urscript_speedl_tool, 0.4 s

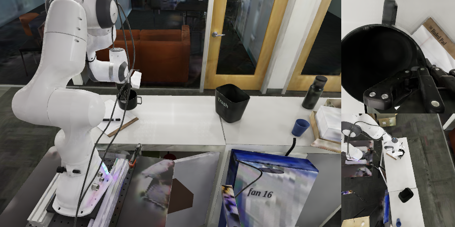R -269 805 1058, -1 100 4, 1 4 -100, 5. Camera 912, 0 64 77, 100 0 0

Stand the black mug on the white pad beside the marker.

speedl(in_tool([-0.135, -0.008, -0.002, 0.00, 0.00, 0.00]), a=5)
rq_move(255)
